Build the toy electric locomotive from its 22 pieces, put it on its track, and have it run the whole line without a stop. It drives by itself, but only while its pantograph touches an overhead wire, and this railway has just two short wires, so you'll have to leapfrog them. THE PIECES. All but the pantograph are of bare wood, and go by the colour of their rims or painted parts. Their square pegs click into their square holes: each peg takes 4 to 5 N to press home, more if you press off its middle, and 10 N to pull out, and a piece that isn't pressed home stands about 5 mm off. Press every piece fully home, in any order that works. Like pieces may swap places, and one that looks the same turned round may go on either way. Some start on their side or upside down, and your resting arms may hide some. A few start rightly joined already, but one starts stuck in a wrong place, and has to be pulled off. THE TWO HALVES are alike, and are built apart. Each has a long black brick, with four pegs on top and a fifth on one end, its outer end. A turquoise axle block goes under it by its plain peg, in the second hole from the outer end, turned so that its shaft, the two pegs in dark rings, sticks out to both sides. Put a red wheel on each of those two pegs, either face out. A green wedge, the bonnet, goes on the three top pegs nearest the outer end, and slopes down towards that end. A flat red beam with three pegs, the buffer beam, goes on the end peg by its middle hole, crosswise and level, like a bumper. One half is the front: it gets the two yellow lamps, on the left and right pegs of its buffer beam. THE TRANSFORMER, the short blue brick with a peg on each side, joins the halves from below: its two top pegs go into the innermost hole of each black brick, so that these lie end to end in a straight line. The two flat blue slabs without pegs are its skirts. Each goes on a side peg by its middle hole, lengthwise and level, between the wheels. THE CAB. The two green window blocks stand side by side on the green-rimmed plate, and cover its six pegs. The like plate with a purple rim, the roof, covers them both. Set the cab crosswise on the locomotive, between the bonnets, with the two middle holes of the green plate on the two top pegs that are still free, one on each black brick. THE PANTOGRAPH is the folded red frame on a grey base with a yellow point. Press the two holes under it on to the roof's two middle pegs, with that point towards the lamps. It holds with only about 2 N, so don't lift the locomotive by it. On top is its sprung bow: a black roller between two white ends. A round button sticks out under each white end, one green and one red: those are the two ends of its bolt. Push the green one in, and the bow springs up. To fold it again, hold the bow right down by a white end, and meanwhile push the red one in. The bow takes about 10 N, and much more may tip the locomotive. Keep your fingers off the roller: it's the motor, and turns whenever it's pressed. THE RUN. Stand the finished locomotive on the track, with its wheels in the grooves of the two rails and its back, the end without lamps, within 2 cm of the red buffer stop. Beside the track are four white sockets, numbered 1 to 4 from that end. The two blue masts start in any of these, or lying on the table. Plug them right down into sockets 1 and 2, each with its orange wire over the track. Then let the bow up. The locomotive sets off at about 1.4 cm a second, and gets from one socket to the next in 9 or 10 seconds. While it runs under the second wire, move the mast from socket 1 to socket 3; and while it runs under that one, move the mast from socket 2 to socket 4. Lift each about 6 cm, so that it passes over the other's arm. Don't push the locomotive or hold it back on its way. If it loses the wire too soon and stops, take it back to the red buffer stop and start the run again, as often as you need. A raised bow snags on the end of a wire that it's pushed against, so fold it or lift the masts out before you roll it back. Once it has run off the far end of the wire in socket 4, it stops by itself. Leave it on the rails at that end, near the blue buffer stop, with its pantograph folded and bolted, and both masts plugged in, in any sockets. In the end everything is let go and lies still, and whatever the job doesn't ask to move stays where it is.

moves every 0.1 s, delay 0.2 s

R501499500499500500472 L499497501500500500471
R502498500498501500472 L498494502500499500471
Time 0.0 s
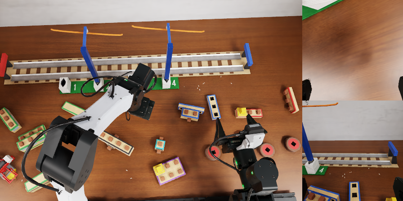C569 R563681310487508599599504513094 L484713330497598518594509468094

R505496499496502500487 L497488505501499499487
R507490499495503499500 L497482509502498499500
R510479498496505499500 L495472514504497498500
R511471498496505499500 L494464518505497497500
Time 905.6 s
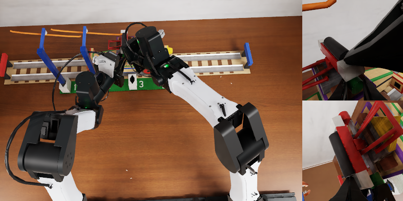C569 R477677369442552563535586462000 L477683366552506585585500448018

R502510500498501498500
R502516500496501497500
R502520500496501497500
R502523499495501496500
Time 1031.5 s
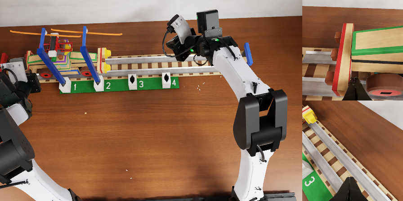C569 R516687380436563544563510577000 L387707364491548587599498511000

R541486487497512498500 L488502504
R540486485497513498500 L488501504
R541490479495513497500 L488502504
R547491476493515497500 L486502504
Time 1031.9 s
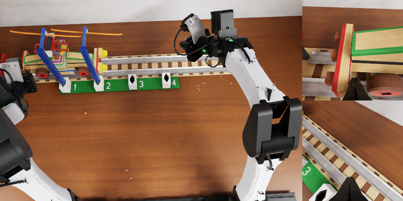C569 R527683378443566549572511568000 L384707364491548587599498511000

R539490482496512497500 L488502504
R538490480496513497500 L488502504
R539494475494514497500 L488502504
R545494470493516497500 L486502504
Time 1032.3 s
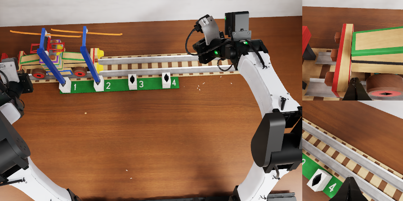C569 R538681373451570552580512558000 L380707364491548587599498511000

R538493478496513498500 L488502503
R536494475496513498500 L490502503
R536497470495513498500 L491502504
R542498465493515497500 L491502504
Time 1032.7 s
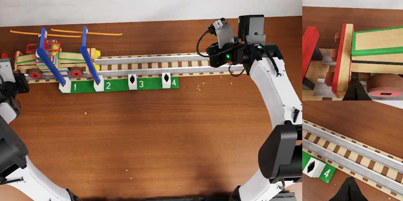C569 R549678367460574554587513547000 L377707364491548587599498511000

R534496473495512497500 L492502504
R532497472496513497500 L491502504
R533501467495514497500 L491502504
R539502460493516497500 L490502504
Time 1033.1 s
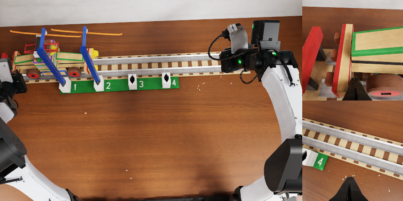C569 R558677360469577555593513535000 L375706364491548587599498511000

R532500469495513498500 L491502503
R529501468495513498500 L492502503
R529504463494514498500 L493502503
R534505456493516497500 L493503504
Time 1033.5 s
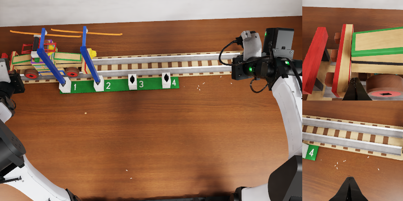C569 R567676352477580555597512522000 L373706363491548587599498511000

R527502467495513497500 L494503504
R526504466495513497500 L494503504
R526508461494514498500 L494503503
R530510453492516498500 L496503504
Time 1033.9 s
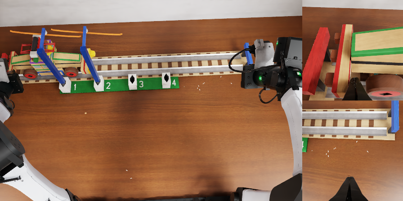C569 R575675343486583554599510509000 L372706363492548587599498510000

R523506464495513498500 L497502502
R521506463495513497500 L499502502
R521510458494514497500 L499501502
R524512451492516497500 L498501502
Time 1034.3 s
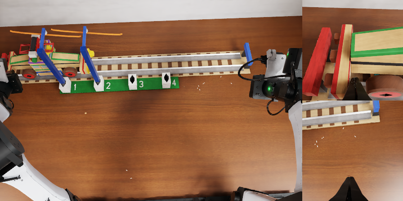C569 R582675333494586551600509496000 L371707364492548587599499510000

R519509463494513498500 L499502502
R517510464494513498500 L499501502
R516513462494513498500 L498501502
R516513459494513498500 L499501502
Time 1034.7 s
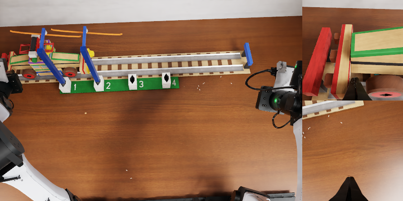C569 R587676323502588547598507483000 L371707364492548587599499510000

R512510468495510498500 L499501502
R510510472495509498500 L499501502
R508512473495508499500 L499502502
R508512473495508499500 L498502502
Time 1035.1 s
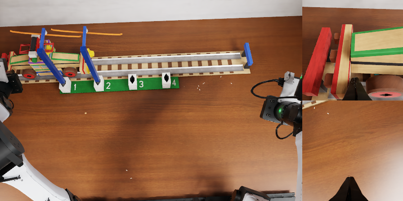C569 R590677315508589544596504473000 L371707364492548587599499510000

R507511475495507499500 L499501502
R506511477495506499500 L499501502
R505511481496505500500 L498501502
R504511481496505500500 L498501502
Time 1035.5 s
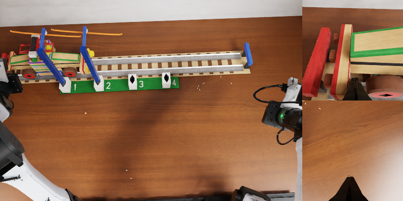C569 R592678310512590542595503468000 L371707364492548587599498510000

R504511480496505500500 L498501502
R504511479496505499500 L498501501
R504510480496505499500 L498501501
R503510483496504500500
